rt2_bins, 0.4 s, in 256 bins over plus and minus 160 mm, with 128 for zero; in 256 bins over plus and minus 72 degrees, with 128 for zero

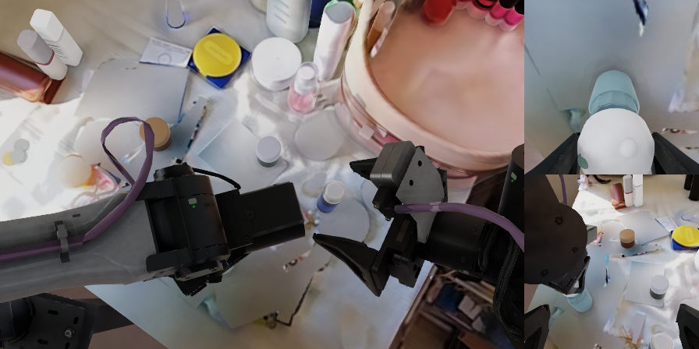R 222 -87 236, 17 88 -44, 95 -26 -15, 86. L 150 48 98, 0 1 -100, 77 -64 0, 43. Camera 112 -25 704, 25 6 -97, 23 -97 0

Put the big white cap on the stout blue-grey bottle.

0 128 128 128 128 128 128 7 127 128 128 128 128 128 255
